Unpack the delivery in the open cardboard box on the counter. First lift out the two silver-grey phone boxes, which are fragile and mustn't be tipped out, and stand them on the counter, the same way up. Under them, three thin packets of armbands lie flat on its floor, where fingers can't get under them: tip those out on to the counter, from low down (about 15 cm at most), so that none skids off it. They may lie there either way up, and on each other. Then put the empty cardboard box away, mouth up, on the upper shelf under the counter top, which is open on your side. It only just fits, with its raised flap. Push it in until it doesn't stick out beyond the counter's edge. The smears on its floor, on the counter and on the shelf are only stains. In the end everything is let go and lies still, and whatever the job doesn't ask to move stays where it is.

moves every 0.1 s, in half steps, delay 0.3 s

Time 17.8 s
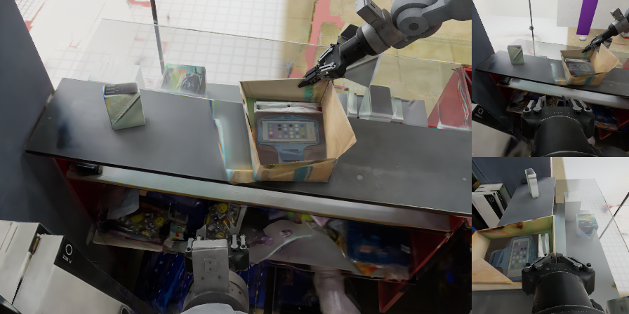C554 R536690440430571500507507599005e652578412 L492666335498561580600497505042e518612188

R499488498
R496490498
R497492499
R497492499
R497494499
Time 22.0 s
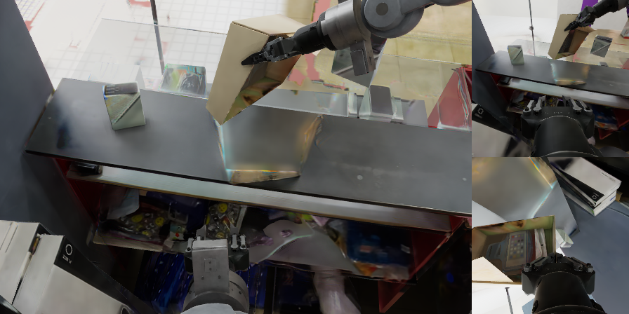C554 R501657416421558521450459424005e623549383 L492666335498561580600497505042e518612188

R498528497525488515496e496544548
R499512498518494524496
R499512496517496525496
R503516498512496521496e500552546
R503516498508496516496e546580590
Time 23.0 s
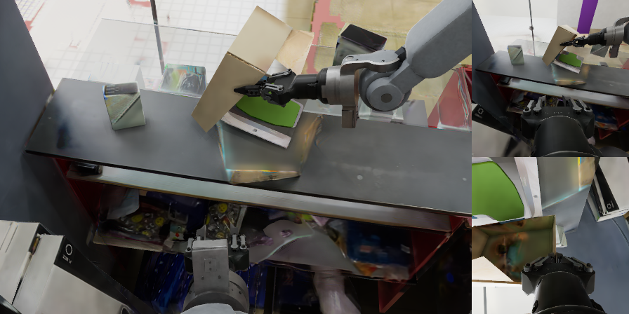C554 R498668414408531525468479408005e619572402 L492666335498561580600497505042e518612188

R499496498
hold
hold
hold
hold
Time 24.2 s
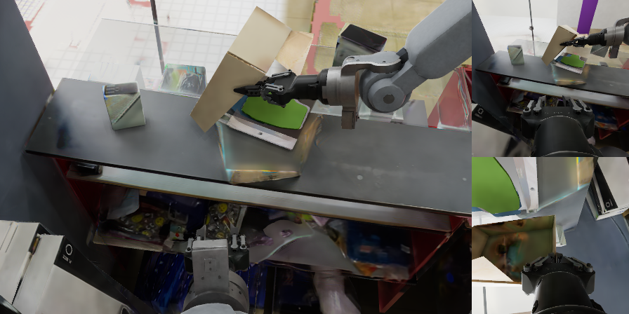C554 R498667414408532525467475409005e627574406 L492666335498561580600497505042e518612188

R515376490443522502496
R517386489441522506496
R517400489442524510496
R520426491440526511496
R520438487441526513496
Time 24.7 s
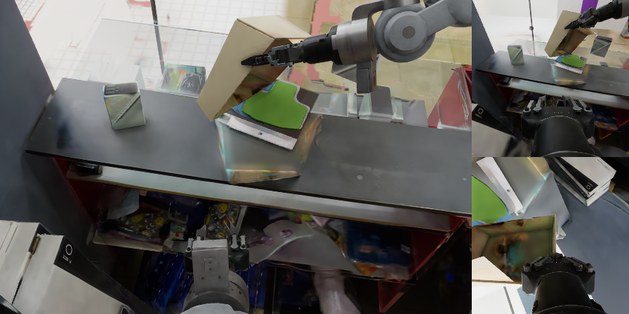C554 R503644413414546522452440436005e647572408 L492666335498561580600497505042e518612188

R523456484443526512496
R524464482444526514496
R525484480443528512496
R526498478442528510496
R524514474441528509496
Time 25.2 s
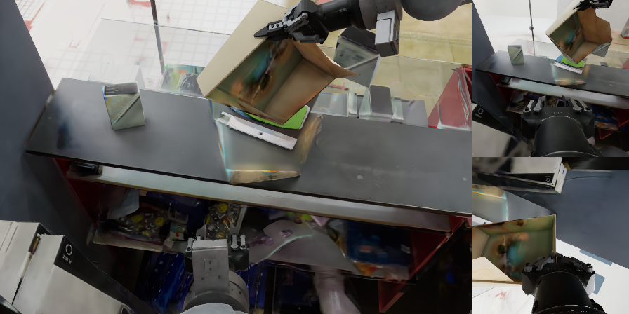C554 R508632412415548520449415485005e659576410 L492666335498561580600497505042e518612188

R524526474442528508496
R524544472443528505496
R524556472442528503496
R523568470443530502496e504526507
R521576471443532502496e501516504
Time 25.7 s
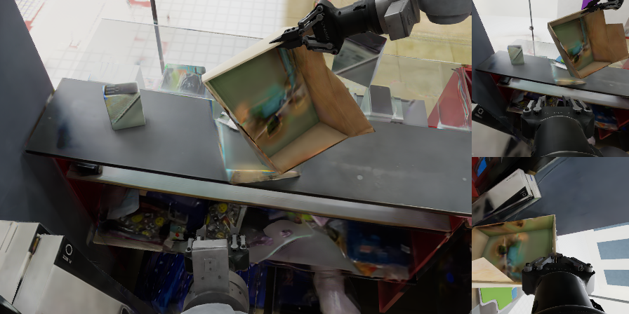C554 R515636408417552517461422549005e666587414 L492666335498561580600497505042e518612188

R520586469446532498496
R519594468445534496496
R516592463445536496496
R514588459446536498496e476512507
R508584458451532499496e472504505
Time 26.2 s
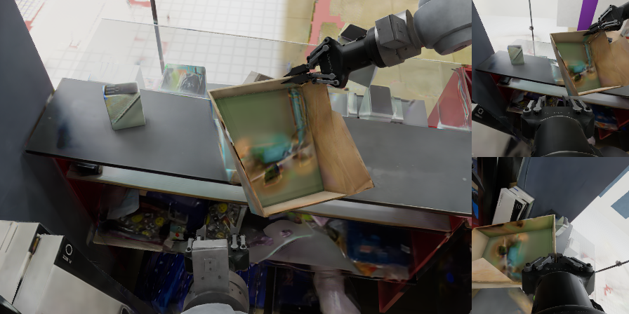C554 R521657402422561514485459590005e665595416 L492666335498561580600497505042e518612188

R509584463457530498496
R504570463462524497496
R501556463467518498496
R496528476479512502496
R496516483487508502496
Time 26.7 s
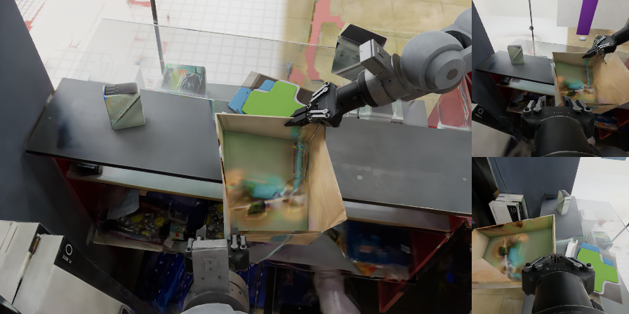C554 R525679394428568510513500599005e660600419 L492666335498561580600497505042e518612188

R495504489494504502496
R496498493
R495494496
R495494496
R495494496
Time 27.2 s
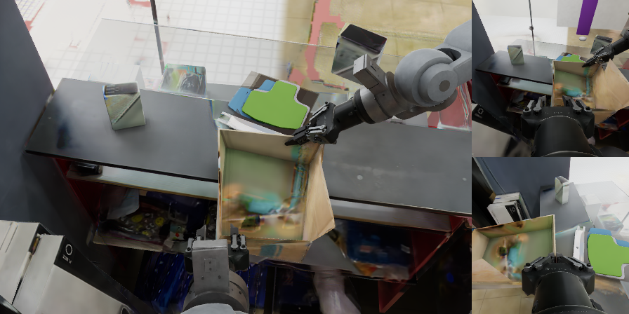C554 R525684391428569508520509598005e657604419 L492666335498561580600497505042e518612188

R495494496
R497496495
R498498497
hold
hold
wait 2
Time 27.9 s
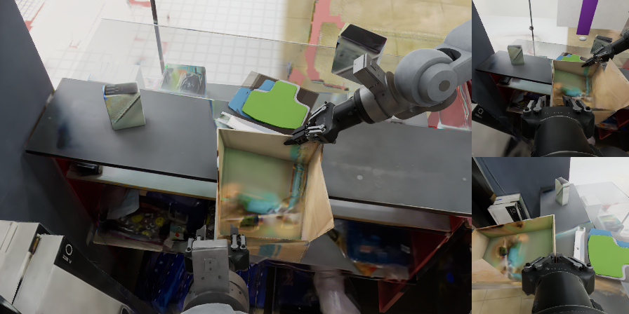C554 R524683391428569508520510598005e657604419 L492666335498561580600497505042e517611188

L498508508499502503500
L500514517499502506500
L496534534497502509500
L498546550497504509500
L498554554496504508500
L494554555497502507500
L495550549
L495548542
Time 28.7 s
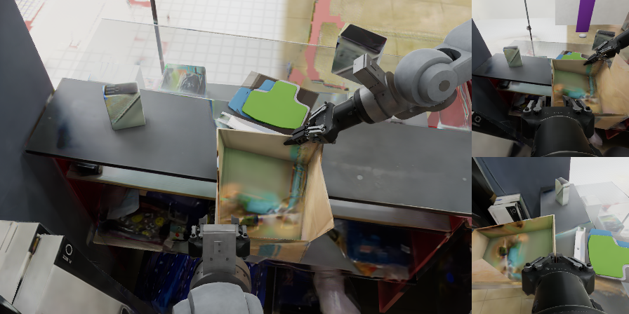C554 R524683391428569507520510598005e657604419 L492672343496561579600504502042e511606196

L492538534
L493530529
L495516521
L496510512
L496504508500500500460
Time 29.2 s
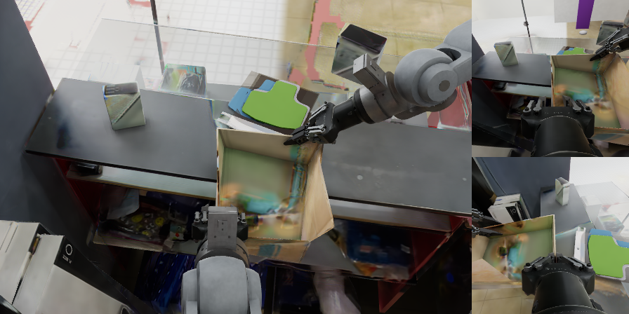C554 R524683391428569507520510598005e657604419 L492684355495562579600506501042e502600212

L496502505500500500460
L499500503500500500471
L499500503500500500490
L499500503500500500490
L499500503500500500490
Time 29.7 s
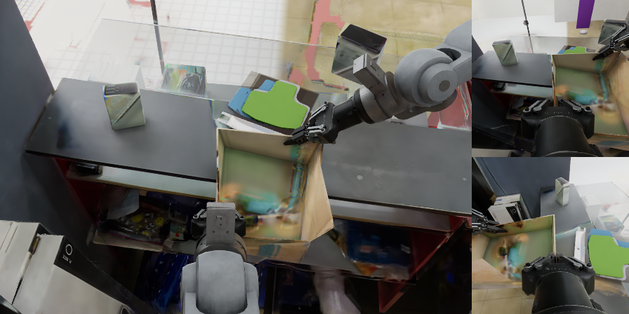C554 R524683391428569507520510597005e657604419 L491685357495562578600506501012e501600215

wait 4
R502500499500500500540
R502500499500500500540
R501502502499500498533
R501502504499500498514
R501500504
hold
hold
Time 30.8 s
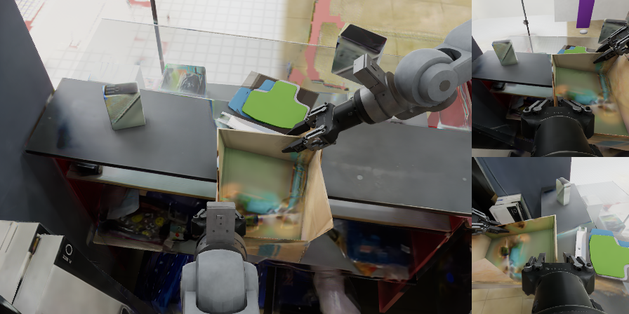C554 R524683390428569507519511597043e657604419 L491685357496562578600506501012e501600215

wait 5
R507494500
R514486500
R533466495501500502510 L499502488
R548452492501500502510 L497504478
R558442490500500500515 L494512448502500499490
R563436489500500500511 L493518425
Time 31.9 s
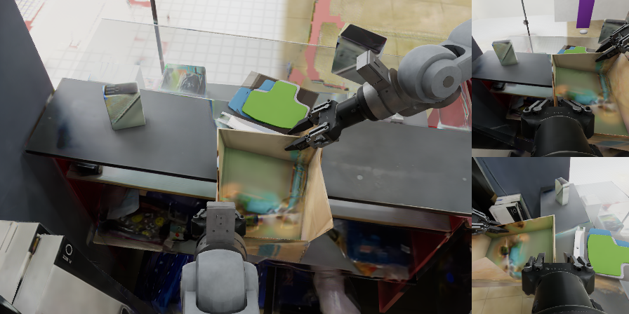C554 R526681391428569507520511597046e661603419 L491685357495562578600506501012e502600214

R552442491501498502512 L491534412503498498490
R545452491499498503508 L493542411505500497490
R530468494499500503506 L496568430504500495490
R518478495e522486490 L493586454504498495490
R508492494e507480493 L496612476504498495490
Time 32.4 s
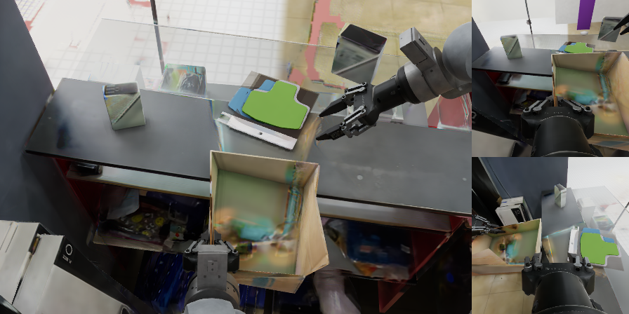C554 R541667389428569507520511597067e678602415 L488691338495560580600506501012e507606202

L498630489503498498490
R501502497 L499634498503500498490
L498634497
R501502497 L494622499499498498490
L495610503
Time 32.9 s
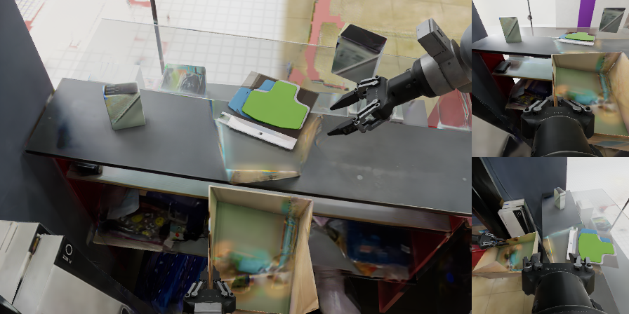C554 R544664389427568507520511597069e683600413 L487713335496555584600503502012e505611205

Re496484498 L497584507
Re496482498 L496564508
L496542505e486510558
L499526503e487498552
L501514497
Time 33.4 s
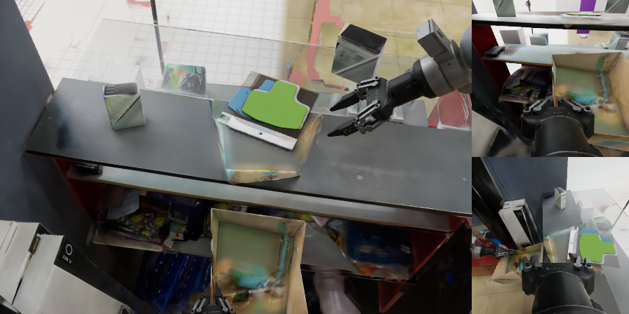C554 R544664388428569507520511597069e683599413 L487740336496554584600502503012e496620224

L498506497
hold
hold
hold
hold
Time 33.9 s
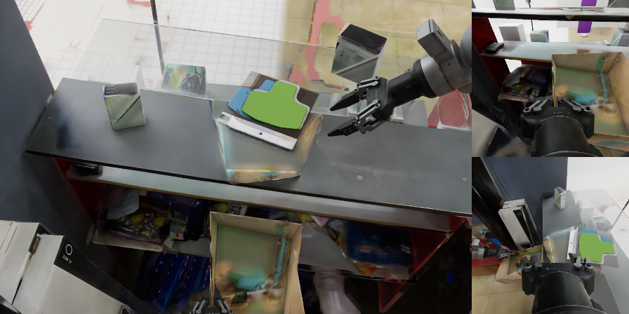C554 R544664388428569507520511597069e683598412 L486743337496554584600502503012e495621231

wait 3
L502500511
L503502519
L507502543502500499490
L507504560
L510504573e493506572
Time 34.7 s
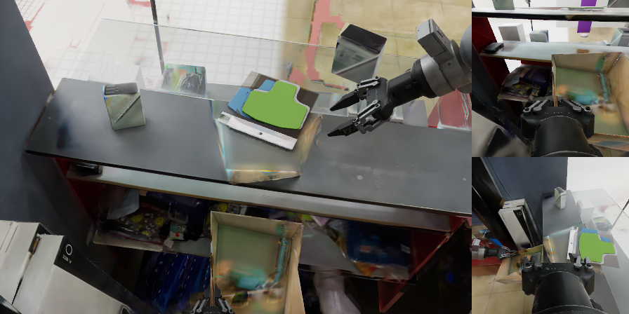C554 R544664388428569507520511597069e683598412 L487743339496554584600502503012e494621235

L508504576502498499490e494504577
L510502575
L507502570
L509504564
L507504560e504504560
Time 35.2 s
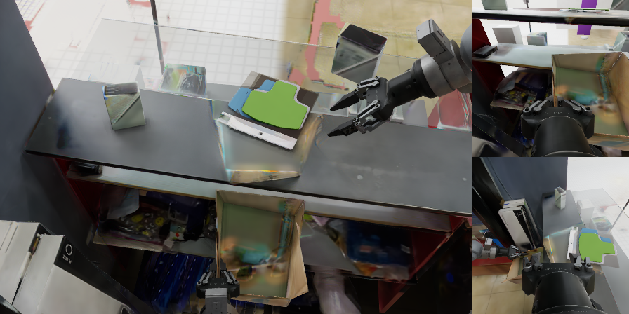C554 R544664388428569507520511597069e683598412 L489744357496553585600501504012e493623249

L505504554e505496562
L503500551497502502490
L499494549495500503490
L502490549494500502490
L506492552494500502490
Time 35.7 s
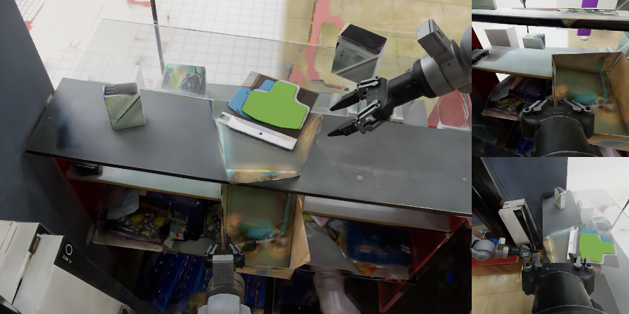C554 R544664388428569507520511597069e683598412 L492745372497554584600500504012e495624263

L505492554e513484559
L506494556497500502490e515486562
L504496553
L500496550497500502490
L504498553
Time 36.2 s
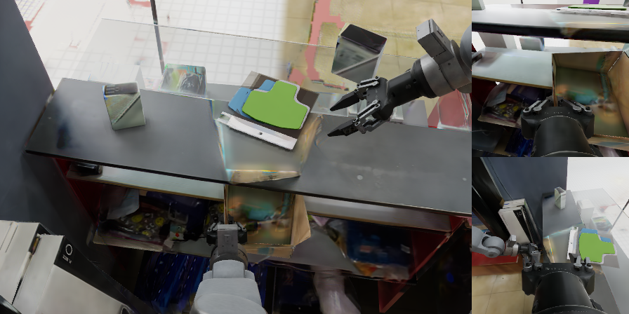C554 R544664388428569507520511597069e683598412 L494744385496558582600502504012e497622274

L509498552e520502547
L506502549497500499490e520502544
L504502545
L502502542
L504504538
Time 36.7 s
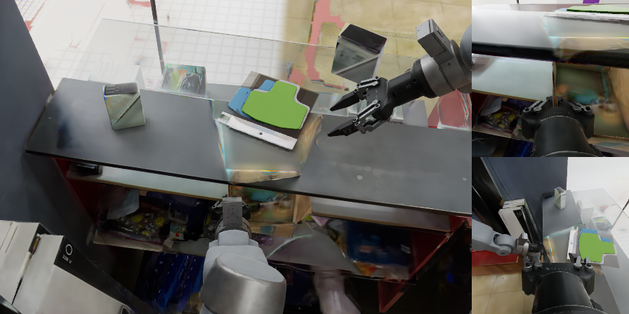C554 R544664388428569507520511597069e683598412 L496743397496559581600502504011e501623284

L505502535
L501502523
L502502513
L499502506
hold
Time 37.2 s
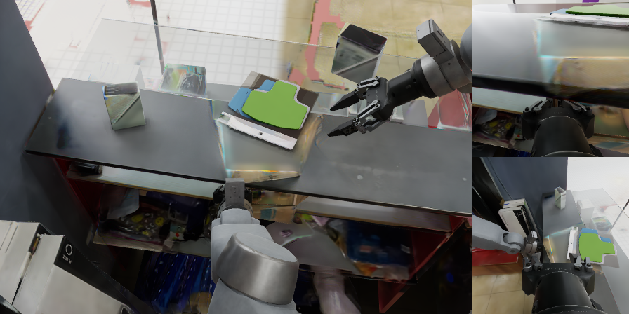C554 R544664388428569507520511597069e683598412 L497743407496560580600503503011e504625290

hold
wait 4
L502502499500500500520
L502502499500500500520
L502502499500500500517
L501502497500500500505
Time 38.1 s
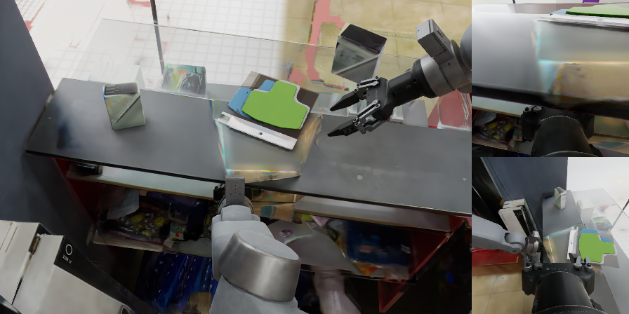C554 R544664388428569507520511597069e683598412 L497743408496560580600503503012e505625291

hold
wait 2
L500496493
L499490488
L498476475
L497464463
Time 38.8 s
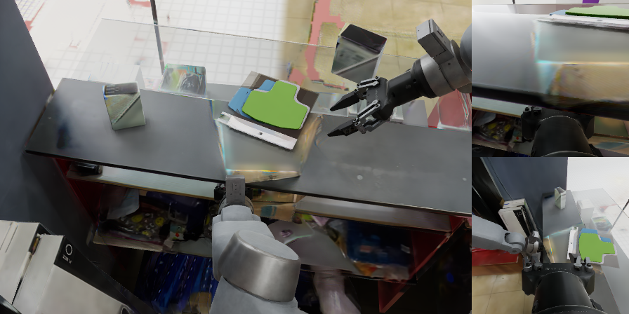C554 R544664388428569507520511597069e683598412 L497743408496560580600502503030e504625291

L502458450
L508456444
L508454437499500498506
L508452434499500498506
L508446430500500500522
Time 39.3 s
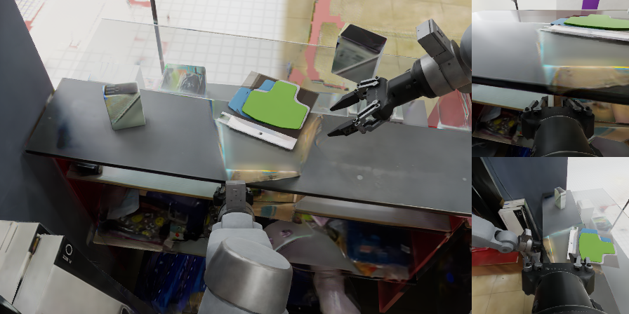C554 R544664388428569507520511597069e683598412 L497735400495559580600503504030e501617284

L512444424500502500519
L511450430500502500525
L507456439500500500516
L508470458499500498514
L505480475500500500507
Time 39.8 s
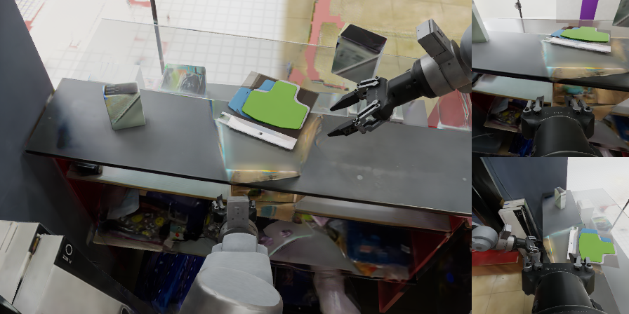C554 R544664388428569507520511597069e683598412 L498723382495559580600503504054e497603270

L504490488
L499496496
L497498499
L496498501
L496498501
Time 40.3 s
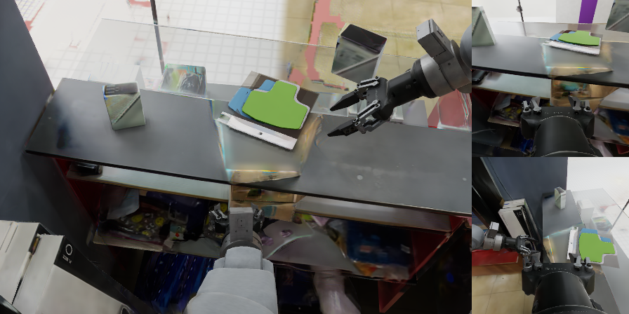C554 R544664388428569507520511597069e683598412 L499717375496560580600502504070e496596262

L497498499
L497498499
L497498499
hold
hold
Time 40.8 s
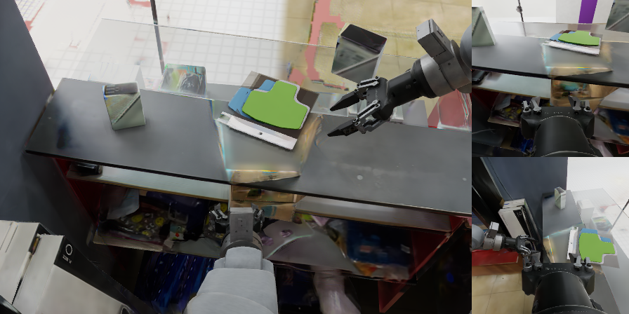C554 R544664388428569507520511597069e683598412 L499717375495560580600503504070e496596262

hold
hold
hold
hold
hold
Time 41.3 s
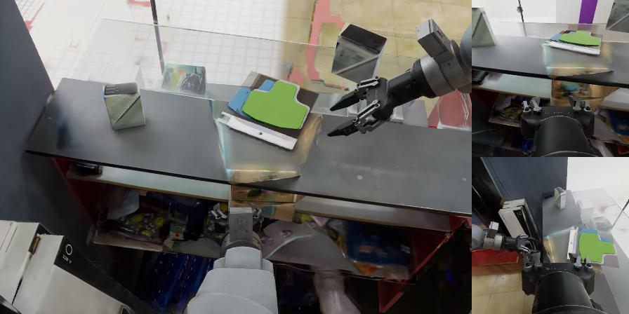C554 R544664388428569507520511597069e683598412 L499717375495560580600503504070e496596262

hold
hold
hold
hold
hold
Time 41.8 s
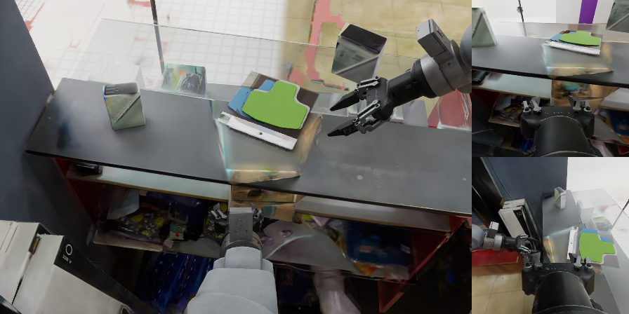C554 R544664388428569507520511597069e683598412 L499717375495560580600503504070e496596262

done
